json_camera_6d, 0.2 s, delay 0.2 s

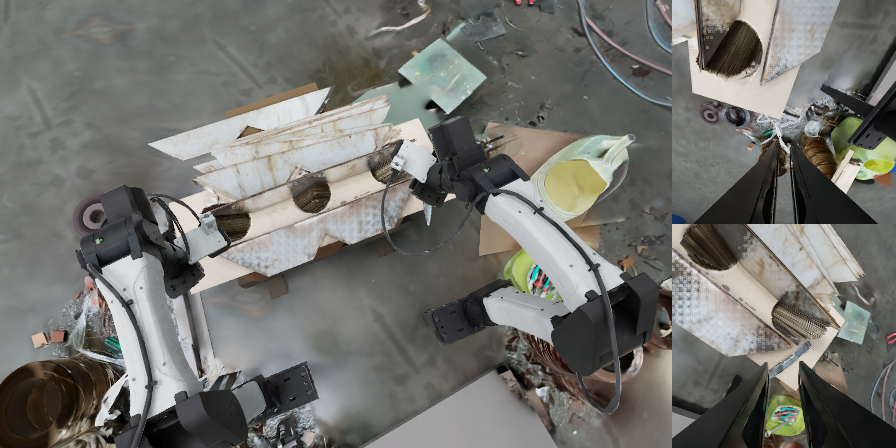R 173 -98 811, -25 -12 96, 45 -89 1, 32. L -277 88 722, -2 25 97, 64 75 -19, 16. Camera 892, 0 -26 -96
{"right": {"position": [0.173, -0.098, 0.811], "rotation": [-0.858, -0.431, -0.281, 0.447, -0.895, 0.007], "gripper": 0.032}, "left": {"position": [-0.277, 0.088, 0.722], "rotation": [0.771, -0.612, 0.176, 0.636, 0.749, -0.185], "gripper": 0.016}}

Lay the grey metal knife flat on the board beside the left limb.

{"right": {"position": [0.204, -0.082, 0.816], "rotation": [-0.609, -0.688, -0.394, 0.752, -0.659, -0.010], "gripper": 0.041}, "left": {"position": [-0.325, 0.140, 0.695], "rotation": [0.711, -0.673, 0.201, 0.698, 0.711, -0.089], "gripper": 0.021}}
